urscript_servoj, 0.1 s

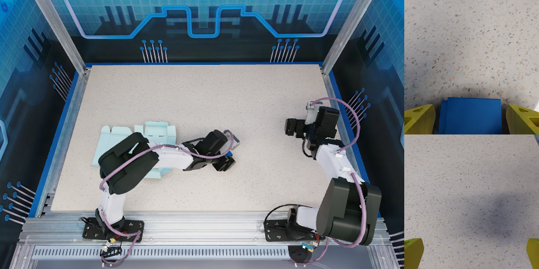R joints -15 73 39 -7 -7 -6, 354 -369 118, 76 -5 -65, -7 -100 0, 89. L joints -51 114 61 6 0 -1, 279 -86 17, 40 -55 -74, -81 -59 0, 60. Camera -164 1 940, 50 0 -87, 0 -100 0
servoj([-0.2611, 1.2757, 0.6773, -0.1142, -0.1207, -0.1039]) # right
rq_move(12) # right
servoj([-0.8917, 1.9855, 1.0563, 0.0996, -0.0085, -0.0181]) # left
rq_move(91) # left

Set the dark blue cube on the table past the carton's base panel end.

rq_move(11) # right
servoj([-0.8906, 1.7825, 0.9346, 0.0495, -0.0123, -0.0131]) # left
rq_move(90) # left
